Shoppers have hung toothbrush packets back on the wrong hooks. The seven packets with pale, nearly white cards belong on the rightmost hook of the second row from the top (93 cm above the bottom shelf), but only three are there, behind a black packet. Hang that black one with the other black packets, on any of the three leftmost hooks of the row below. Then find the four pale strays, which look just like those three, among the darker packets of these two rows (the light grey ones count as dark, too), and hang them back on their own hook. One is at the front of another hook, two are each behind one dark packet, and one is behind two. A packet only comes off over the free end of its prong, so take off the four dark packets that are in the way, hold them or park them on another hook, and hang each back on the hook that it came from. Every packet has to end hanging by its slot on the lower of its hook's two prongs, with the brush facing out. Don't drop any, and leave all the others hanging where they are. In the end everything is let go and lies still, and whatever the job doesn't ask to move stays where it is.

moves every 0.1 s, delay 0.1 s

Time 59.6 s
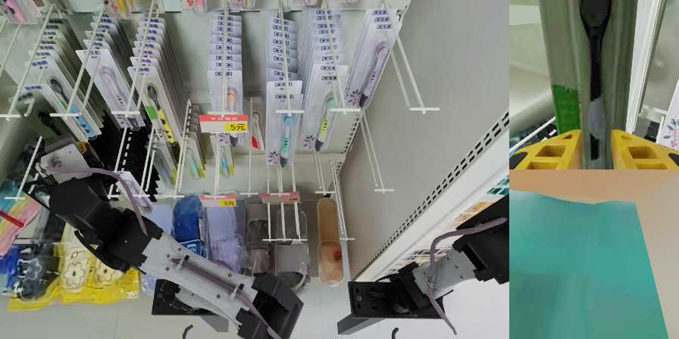C560 R647648359502556583600502496094 L410640344449502586586497551019

L501499500500500499512
hold
hold
hold
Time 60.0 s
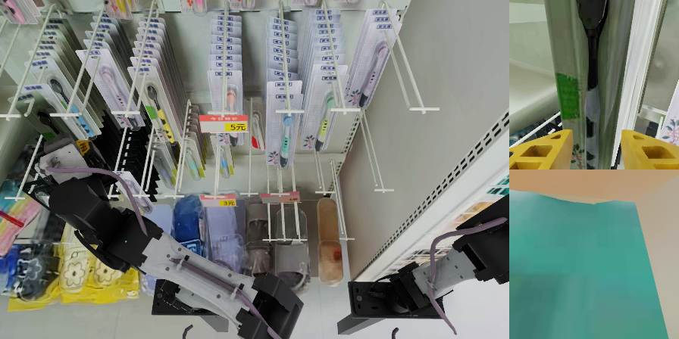C560 R647648359502556583600502496094 L410640344449502586586496551030

hold
hold
hold
hold
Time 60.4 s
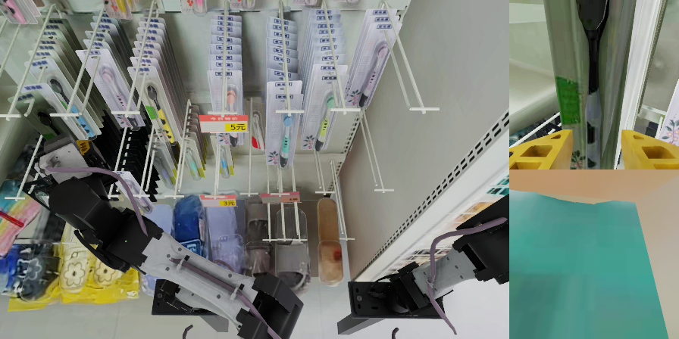C560 R647648359502556583600502496094 L410640344449503586586496551030

hold
L503500499500503501500
L506500498500506501500
L512500495500512501500
L516501492500516502500
L514501482499516502500
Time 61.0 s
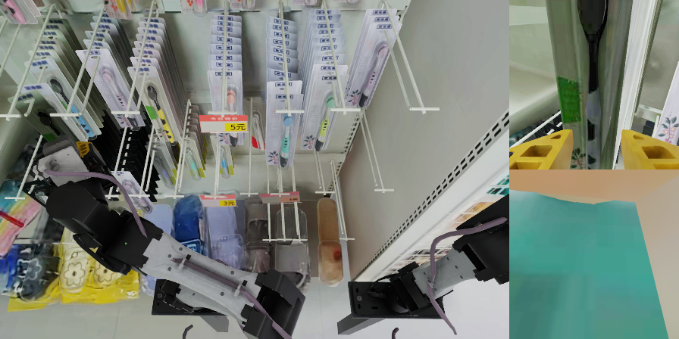C560 R647648359502556583600502496094 L411639341454502589589496546030

L511502474499515503500
L508502473499511503500
L509502476499508503500
L524504489499507502500
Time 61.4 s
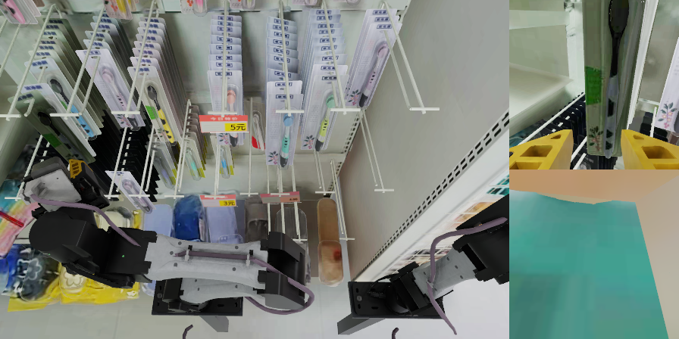C560 R647648359502556583600502496094 L411639330456501590590497544030

L538505499499506501500
L534505504499505502500
L529508510499505502500
L527514516499506499500
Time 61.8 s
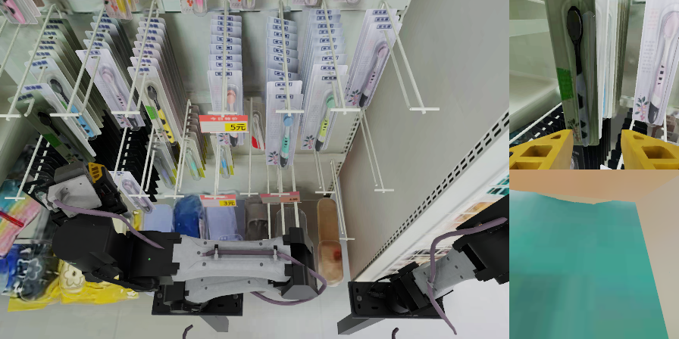C560 R647648359502556583600502496094 L422637332461499592592501539030

L518514512500504499500
L502513519499505499500
L489515529499507497500
L486515532499508496500
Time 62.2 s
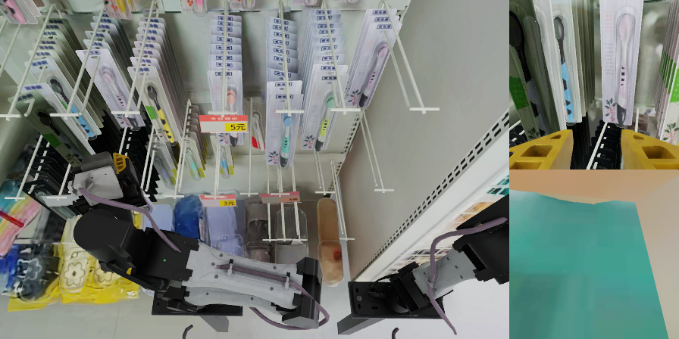C560 R647648359502556583600502496094 L430636339474498597597503526030

L484518534498503495500
L486518537498502496500
L488516537498501497500
L489517538497500497500
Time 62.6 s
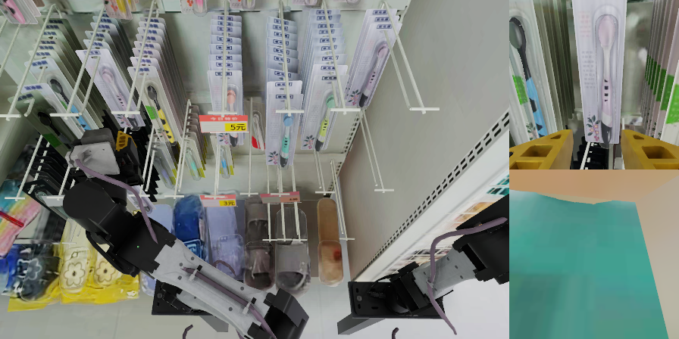C560 R647648359502556583600502496094 L429637352484498599599502516030

L493515536497500498500
L495511528498500499500
L495507524499500500500
L498501520500501502500
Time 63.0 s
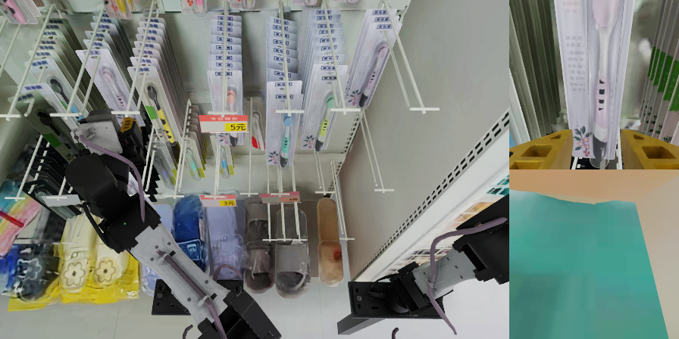C560 R647648359502556583600502496094 L429641364489502599599498511030

L499501517
L497501514500501501500
L496500513
L496501512500501501500
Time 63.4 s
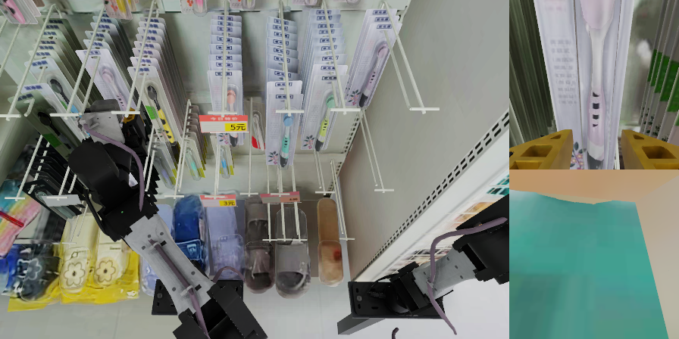C560 R647648359502556583600502496094 L429642368490502600600498510030

L498501509
L498500508501501502500
L498499509
L498501510500502501500
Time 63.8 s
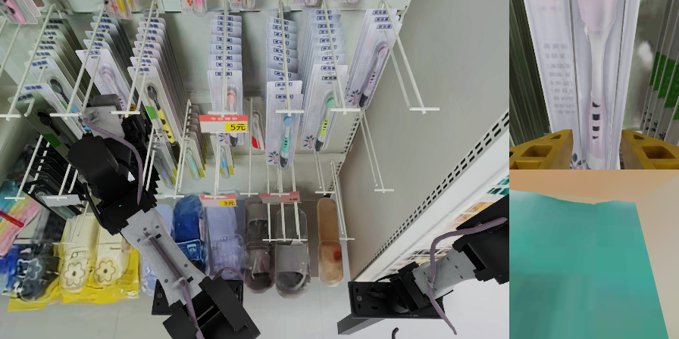C560 R647648359502556583600502496094 L429642371492502600600498508030

L498502510
L498500507
L499500504
L498500503
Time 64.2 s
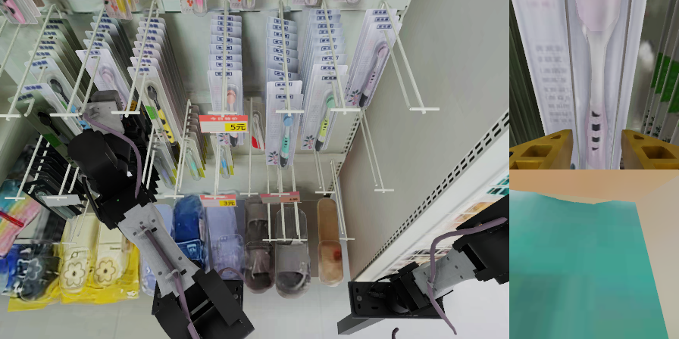C560 R647648359502556583600502496094 L429642372493502600600498507030

L498500503
L498501502
L499500502
L499501502
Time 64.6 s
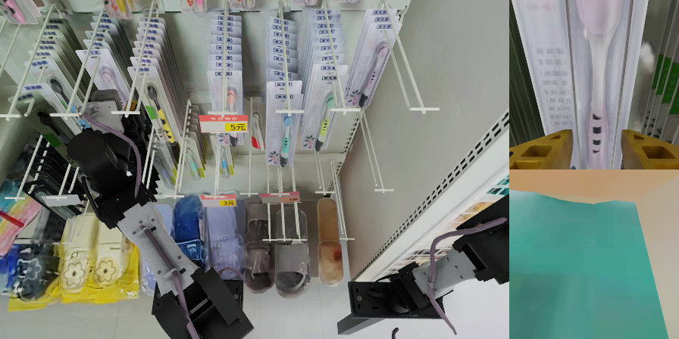C560 R647648359502556583600502496094 L428642373493502600600498507030

hold
hold
hold
hold
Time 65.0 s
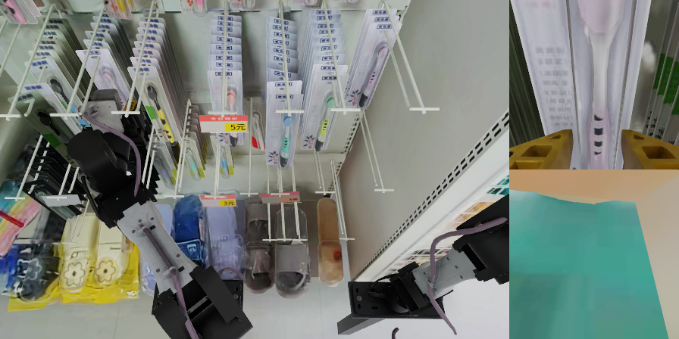C560 R647648359502556583600502496094 L428642373493502600600499507030

hold
hold
hold
hold
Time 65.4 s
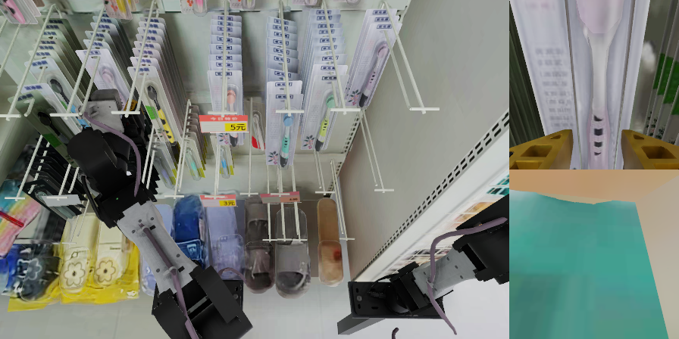C560 R647648359502556583600502496094 L428642373493502600600499507030

hold
L500500500500501500469
L500500500500500500470
L500500499500500500483
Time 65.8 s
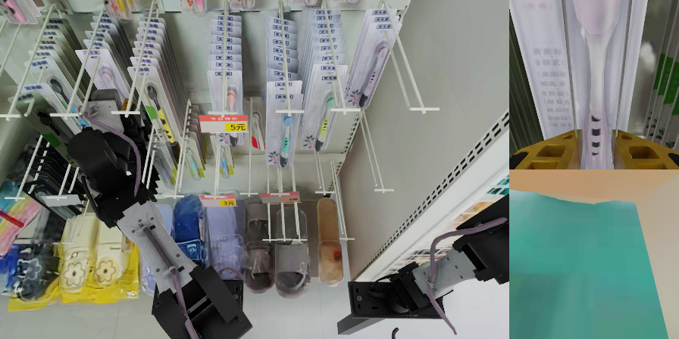C560 R647648359502556583600502496094 L428642373493502600600499507017

L500500499500500500483
L500500499500500500483
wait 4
L506499496500503500490
L511497492500505500490
L514497482500507500490
L514496474500507500490
L511498467500505500490
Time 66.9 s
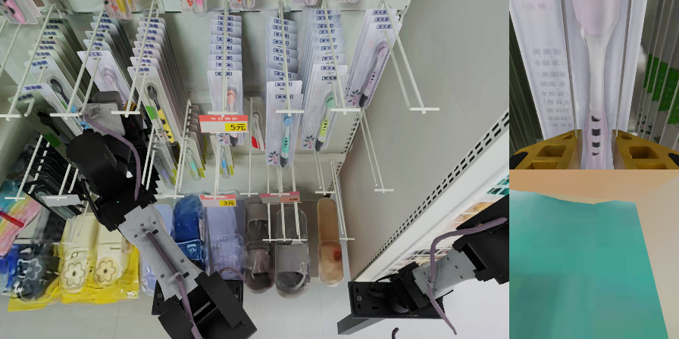C560 R647648359502556583600502496094 L430640369496502600600499504017

L509502464500504500490
L508502462501502501490
L508503462501502501490
L509503462500500500490
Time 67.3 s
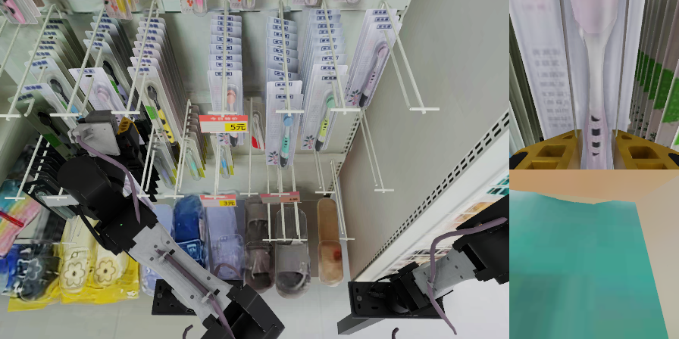C560 R647648359502556583600502496094 L430640356494501600600499506017

L509503463500499500490
L508503465500496500490
L506503467500493500490
L502504469500489500490
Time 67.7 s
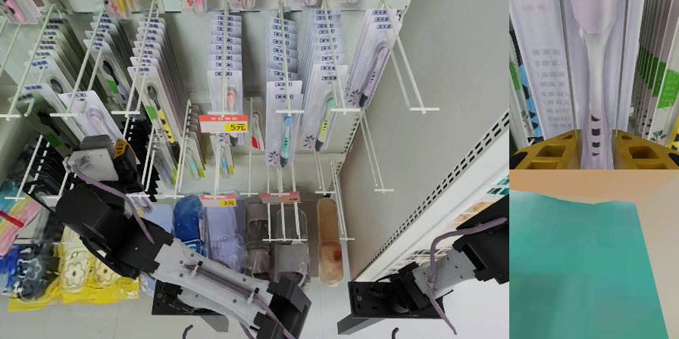C560 R647648359502556583600502496094 L430639343484501599599498516018

L498504472500485500490
L492504477501482498490
L487503480502480497490
L488504483504478495490
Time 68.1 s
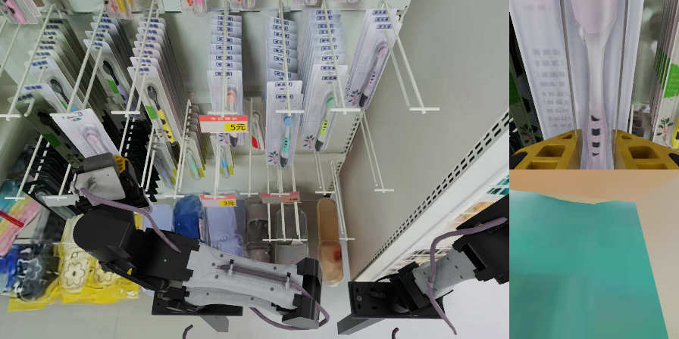C560 R647648359502556583600502496094 L430637335467499594594502533018

L492504483507476494490
L507503482507479493490
L515504480507482491490
L514501481506485493490
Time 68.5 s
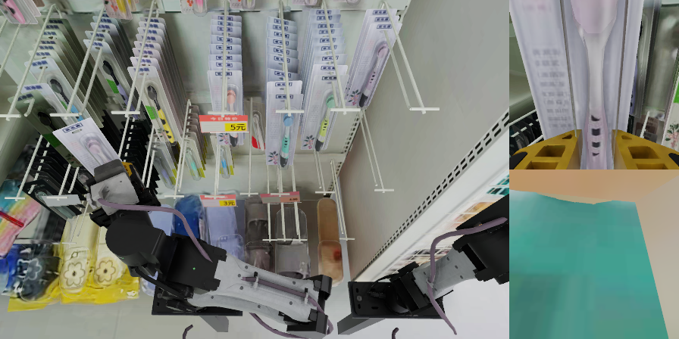C560 R647648359502556583600502496094 L436639330449497586586495551018

L522492482503493496490
L529493484500501496490
L524494485498503497490
L517495484498503500490
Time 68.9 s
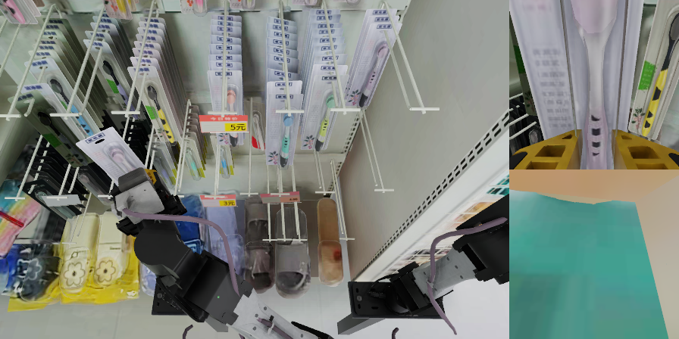C560 R647648359502556583600502496094 L448637327457500590590491542018

L516499487496507501490
L520501490496514501490
L521499491497517502490
L519500491497517503490
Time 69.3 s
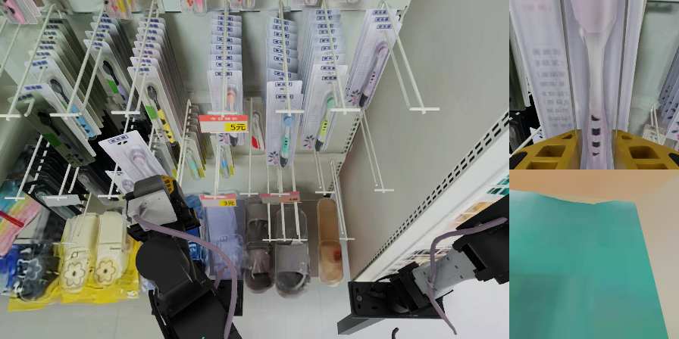C560 R647648359502556583600502496094 L456636325476503597597492525018

L517501491497516503490
L517501491498517503490
L517501492498519502490
L517501492499520502490
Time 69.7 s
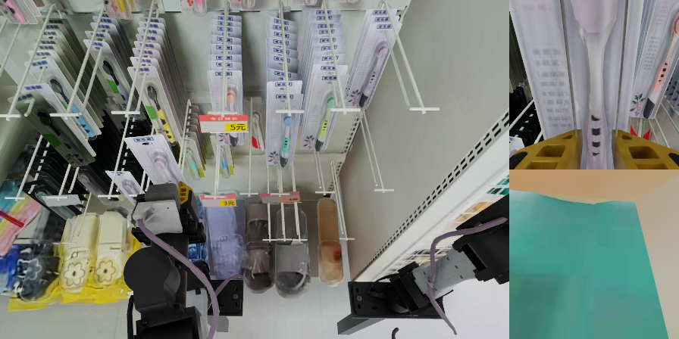C560 R647648359502556583600502496094 L464636322501506600600495500018

L517501493499520502490
L516502493499519501490
L516502493500520501490
L517502494500520501490
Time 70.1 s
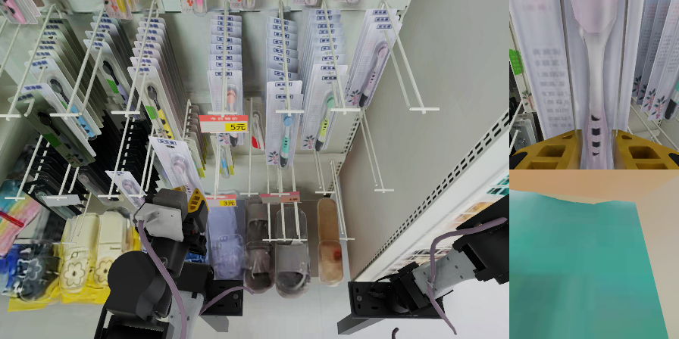C560 R647648359502556583600502496094 L471636319528506596596496472018

L516503494500520501490
L516503495500520501490
L517503497500520501490
L518503500500519501490
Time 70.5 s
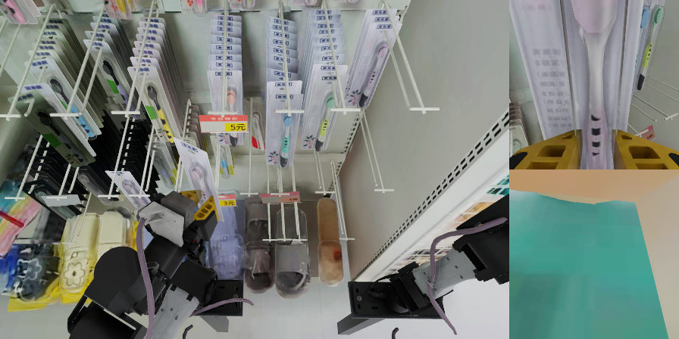C560 R647648359502556583600502496094 L478636316554506584584497446018

L519503503500518501490
L524507506499518502490
L530511509499517503490
L537512508498513504490
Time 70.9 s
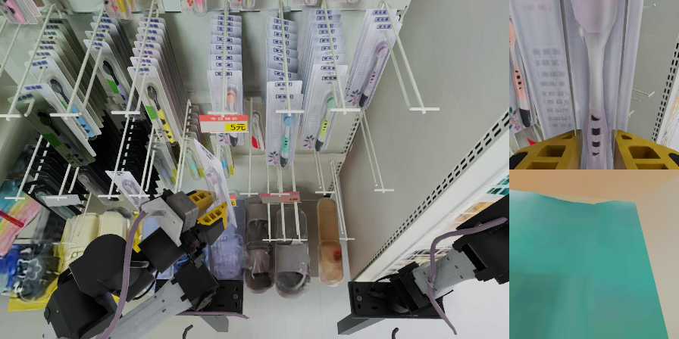C560 R647648359502556583600502496094 L486633313577501564564497423018

L540513506498510504490
L538513504498508504490
L542514503498505505490
L544513508498499504490
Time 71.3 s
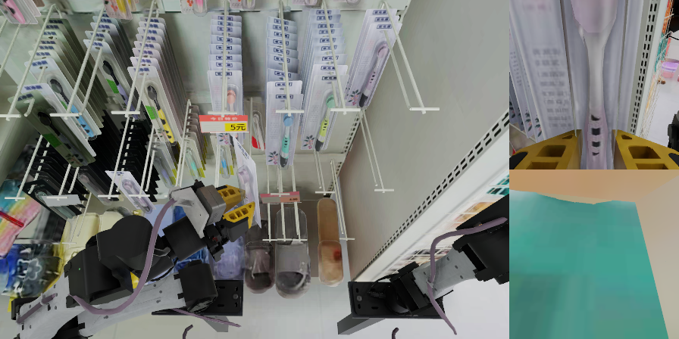C560 R647648359502556583600502496094 L498633313585500552552497415018

L545515513498493505490
L529518515498490506490
L528516512499489505490
L533511507499491502490
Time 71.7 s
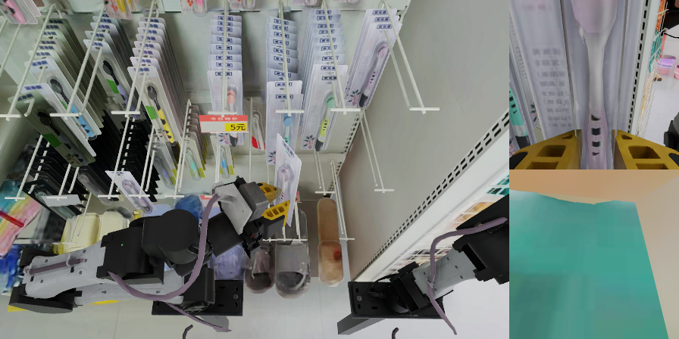C560 R647648359502556583600502496094 L510633315584502555555498416018

L542514505499490503490
L532520506498491506490
L530519506499489505490
L532512506499487502490
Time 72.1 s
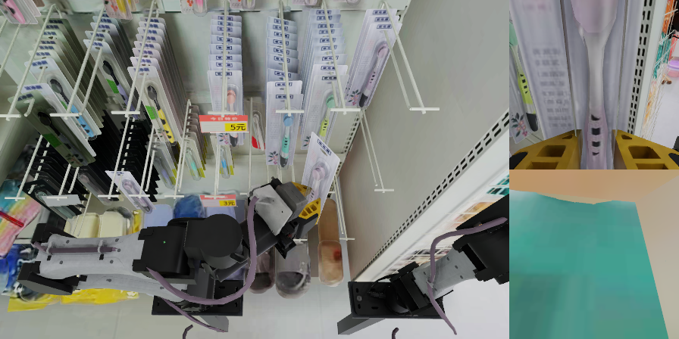C560 R647648359502556583600502496094 L524633316579502561561498421018

L539513505500486503490
L528515505500488504490
L525507506500487501490
L527498506500485498490
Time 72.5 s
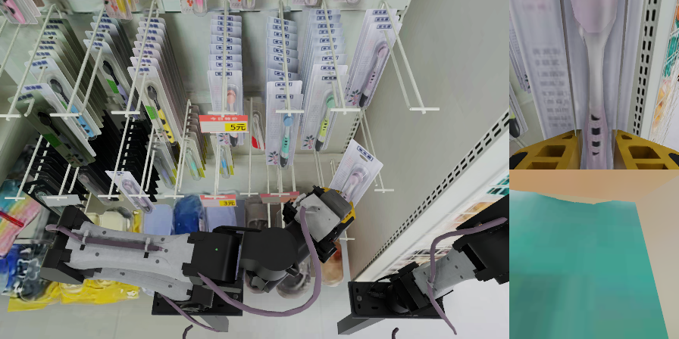C560 R647648359502556583600502496094 L536637317573504568568502427018

L535499506501483499490
L525502505501487501490
L523501507501486500490
L527496509501486498490
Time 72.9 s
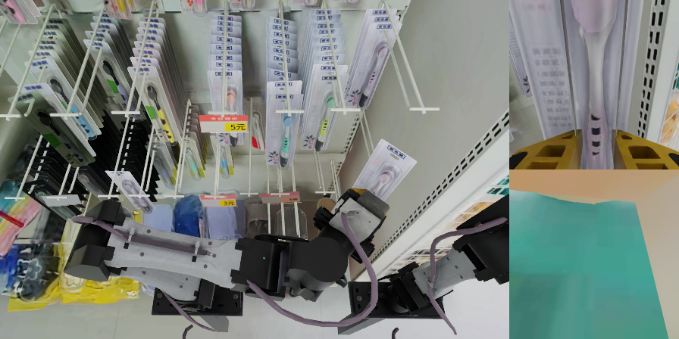C560 R647648359502556583600502496094 L547638318563503578578503437018

L535498509502485499490
L523503507502489501490
L515503514502489501490
L510500521501489499490
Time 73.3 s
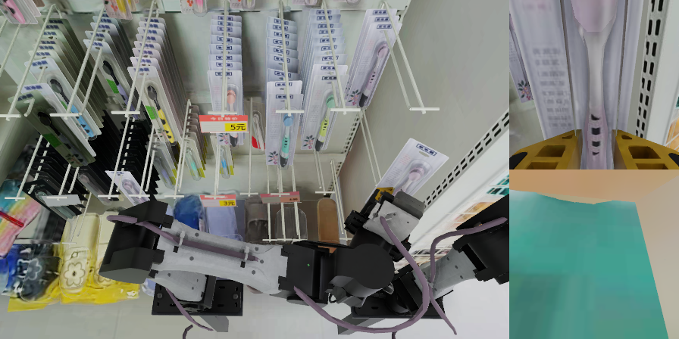C560 R647648359502556583600502496094 L557638319555501584584502445018

L509500520500490499490
L503505519500491501490
L498505518500491500490
L496504519500491500490
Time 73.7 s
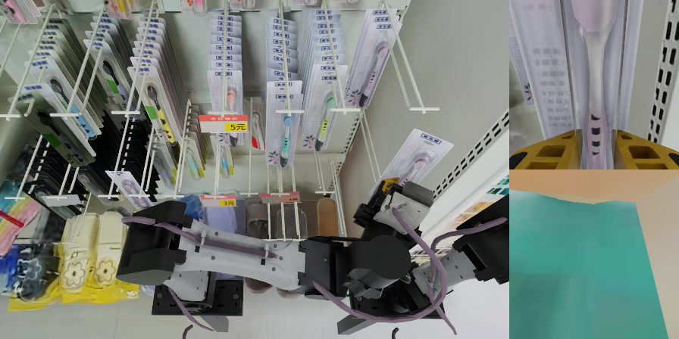C560 R647648359502556583600502496094 L559638325547500588588502453018

L497505516500492500490
L498504511500494500490
L500505509500494500490
L501506509500493500490
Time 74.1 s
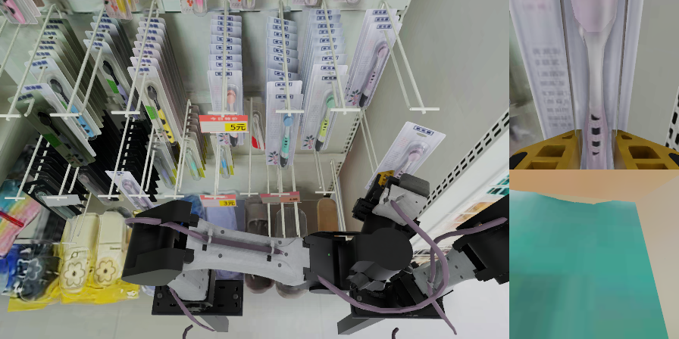C560 R647648359502556583600502496094 L559639328542500591591501458018

L502508510500492501490
L502508511500492501490
L501506510500492500490
L500504508500494500490
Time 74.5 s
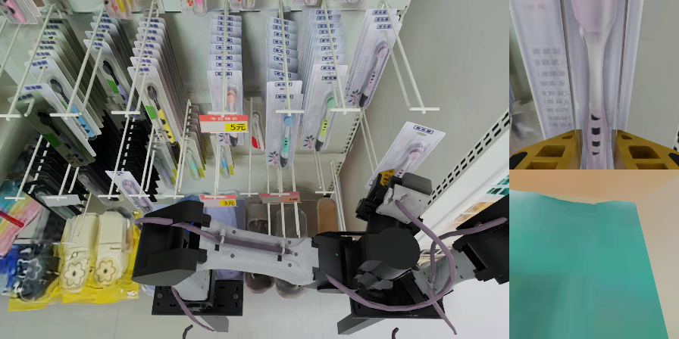C560 R647648359502556583600502496094 L560640330537500593593501463018

L499503505500496501490
L499502505
L499502504
L499502504
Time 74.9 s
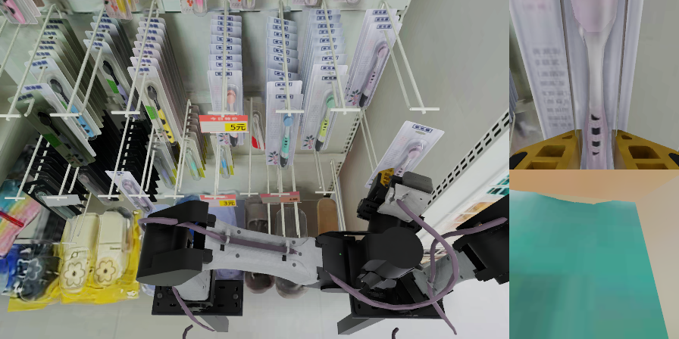C560 R647648359502556583600502496094 L560641330535500594594501465018

L500503503
L500502502
hold
hold
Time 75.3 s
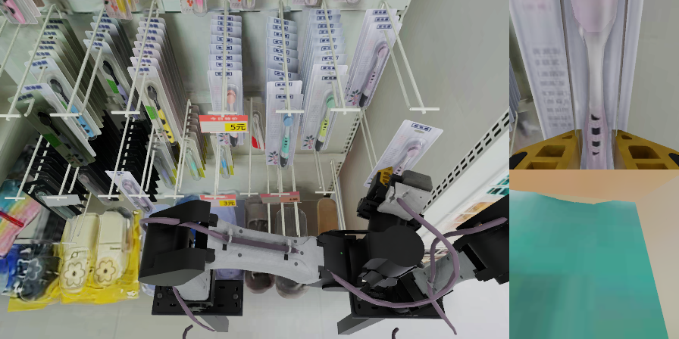C560 R647648359502556583600502496094 L560641331533500594594502467018

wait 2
L500500503
L500500506
L501500506
L502500505
L503500505
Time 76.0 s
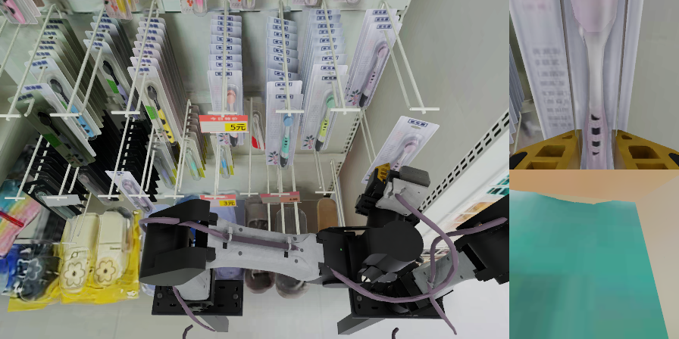C560 R647648359502556583600502496094 L558641334531500595595502469018

L503501505
L504501506
L504501506
L504501505500503500490
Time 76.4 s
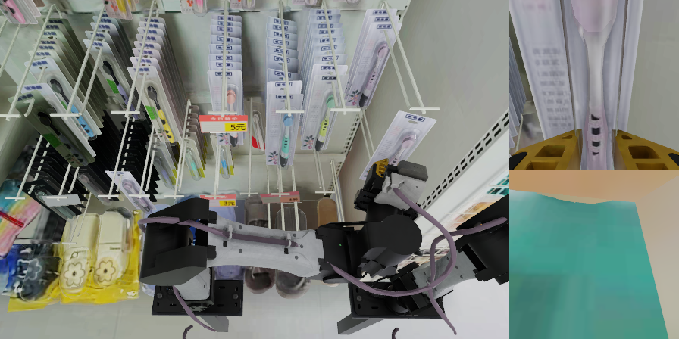C560 R647648359502556583600502496094 L558641336530500595595502470018

L505501505500503500490
L505501506500503500490
L504501504500503500490
L504500504500504500490
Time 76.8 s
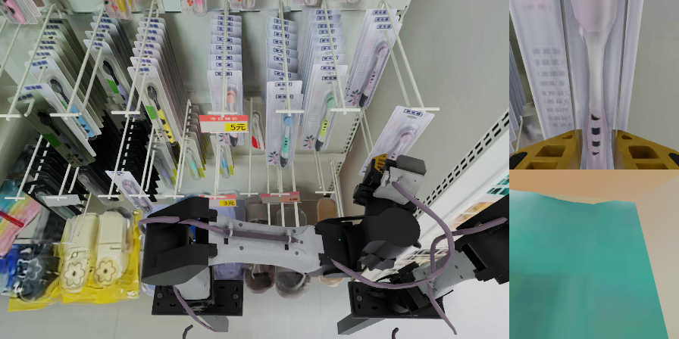C560 R647648359502556583600502496094 L558641339530500595595502470018

L505500504500504500490
L504500506500504500490
L504500506500504500490
L504500506500504500490
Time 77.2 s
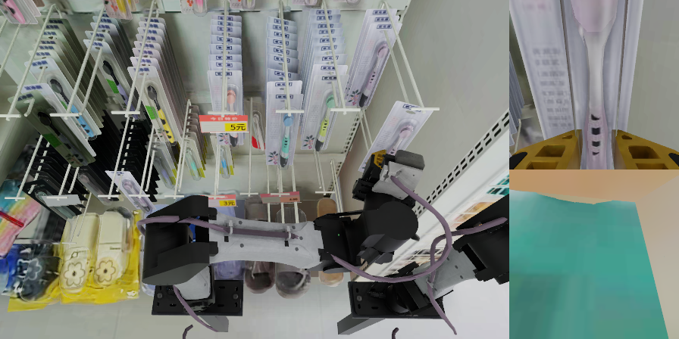C560 R647648359502556583600502496094 L558641342531500595595502469018

L504500506500504500490
L503500506500503500490
L502500506
L503500504
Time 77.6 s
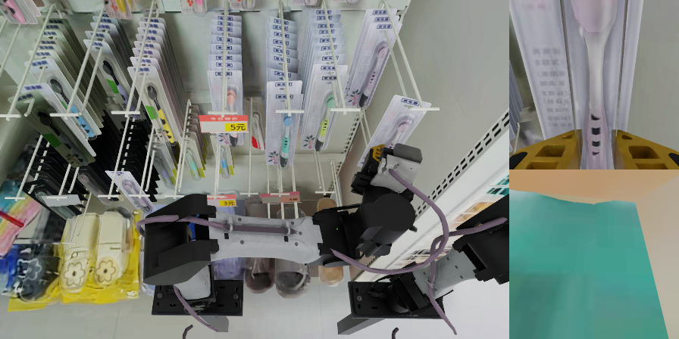C560 R647648359502556583600502496094 L558641344531500595595502469018

L503500501
L504500499500503500490
L504500498
L503500498
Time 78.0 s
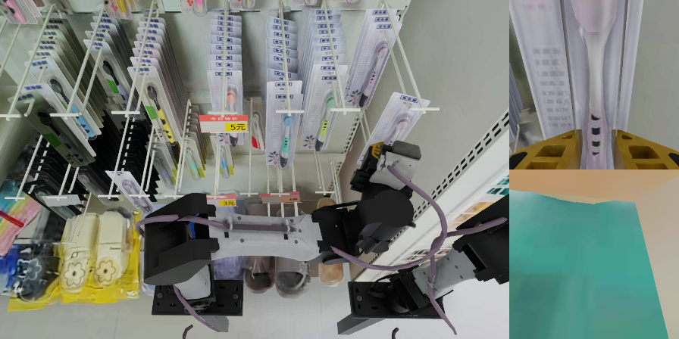C560 R647648359502556583600502496094 L558641345532500595595502468018

L503500498
L502500498
hold
hold
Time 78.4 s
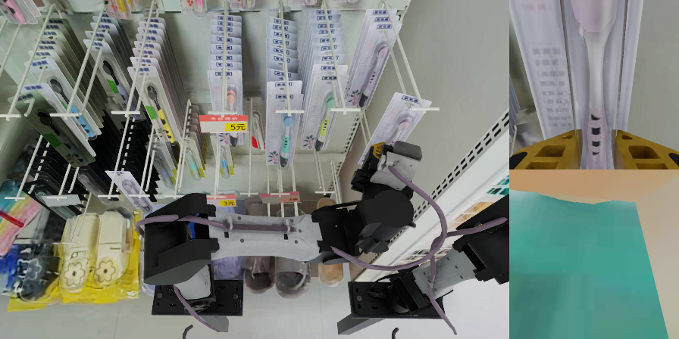C560 R647648359502556583600502496094 L559641344533500594594502467018

hold
L499500506500497499490
L497500512499494499490
L497500522498490499490
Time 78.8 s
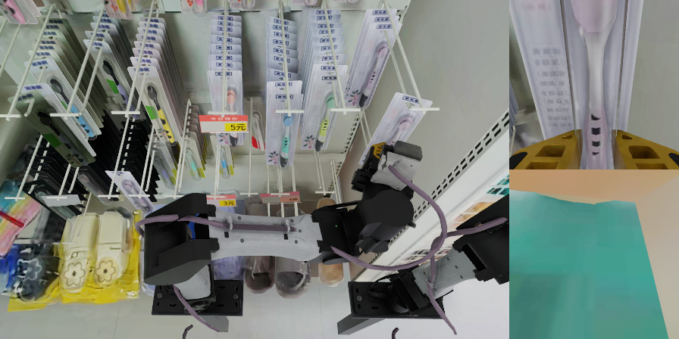C560 R647648359502556583600502496094 L559641345533500595594502467018

L497500529498488499490
L497500532498486498490
L496501533498486498490
L496501530498487497490
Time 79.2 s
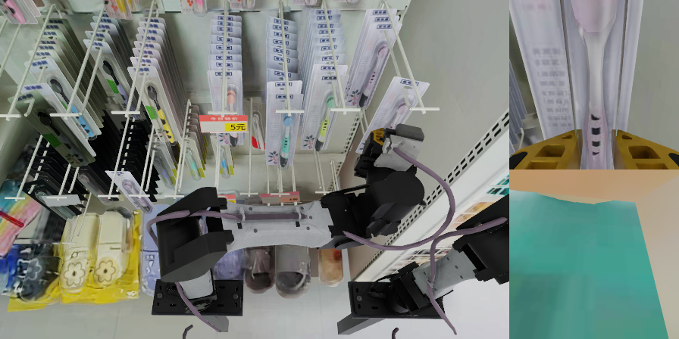C560 R647648359502556583600502496094 L559641355522503598598504478018

L496500527498488497490
L496500522499490497490
L496500514499492497490
L496501511499493498490
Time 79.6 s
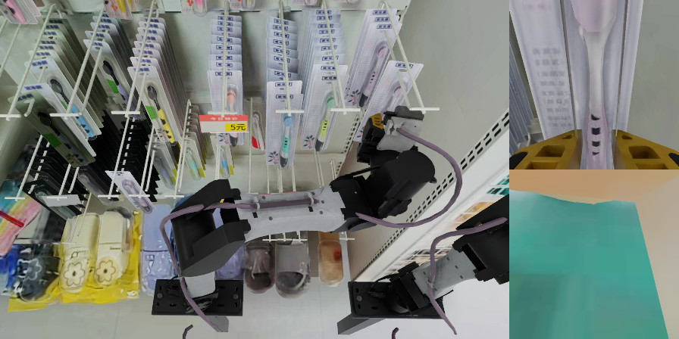C560 R647648359502556583600502496094 L559641363513504599599503487018

L497501511499494498490
L497501512500494498490
L497502512500494499490
L498502511500494499490
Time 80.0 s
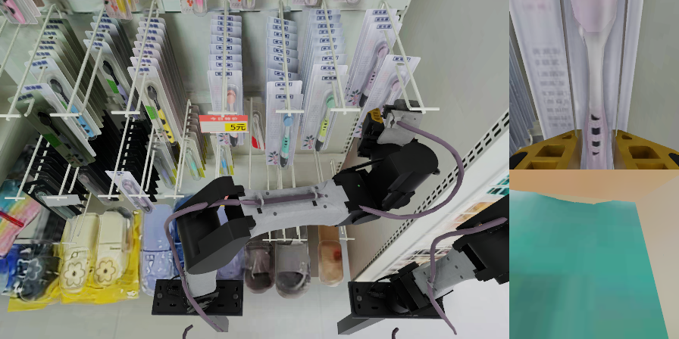C560 R647648359502556583600502496094 L559641366510505599599503490018

L498501511500494499490
L497501510499495499490
L497502506499496499490
L497501504500496498490
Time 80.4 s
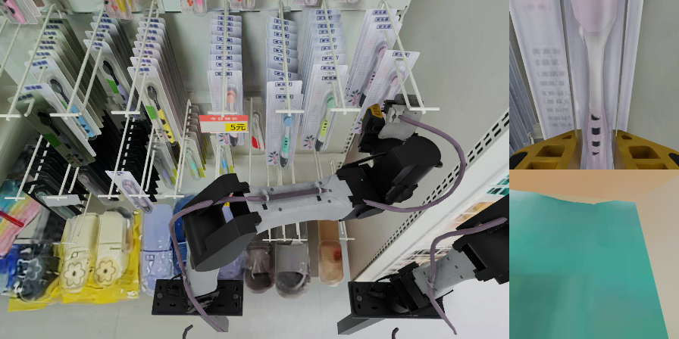C560 R647648359502556583600502496094 L559641368507505600600504492018

L498501502500497498490
L498502502500497499490
L498501502500497498490
L498501502500497499490
L498501502
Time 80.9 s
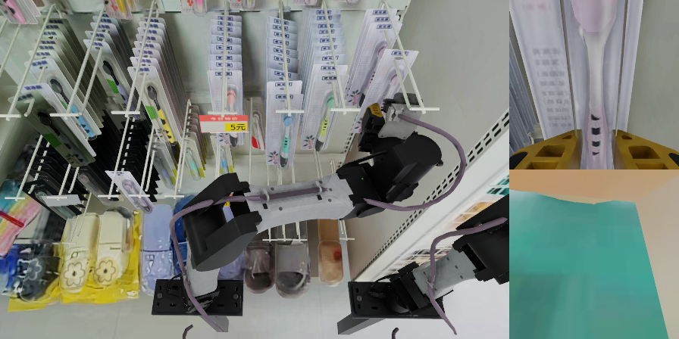C560 R647648359502556583600502496094 L559641369506505600600502493018

L498502501
L498501501
hold
hold
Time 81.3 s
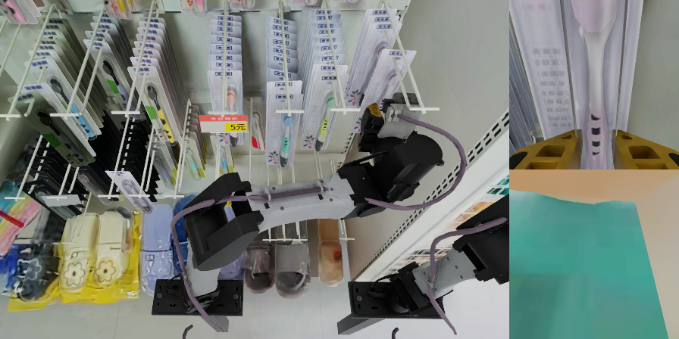C560 R647648359502556583600502496094 L558641369505505600600502495018

L500500500500500500514
L501501500500500500514
L500500500500500500512
hold
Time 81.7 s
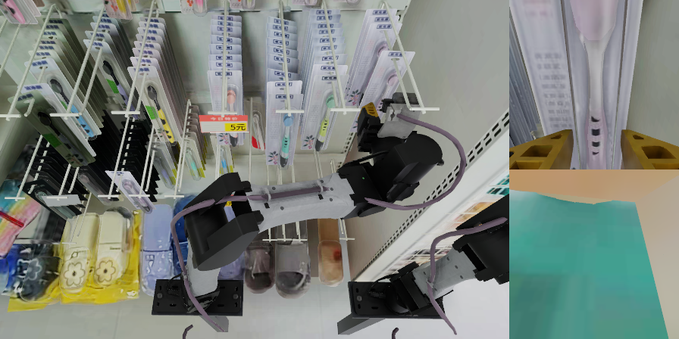C560 R647648359502556583600502496094 L558642369504505600600502495030

hold
hold
hold
hold
